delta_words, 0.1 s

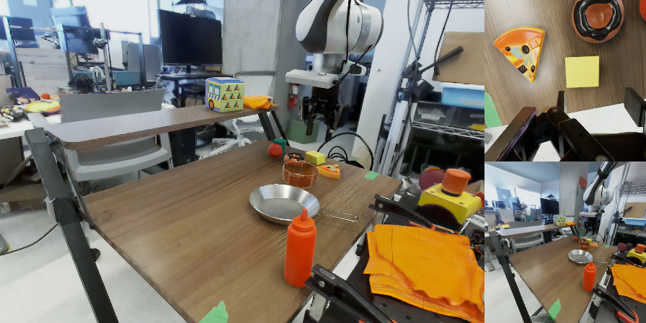R 229 217 757, 1 100 0, -64 1 77, 62. Camera 292, 2 38 93, 100 -6 0

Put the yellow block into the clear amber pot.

R left 1 down 22 near 10 tipaway 0 open 1
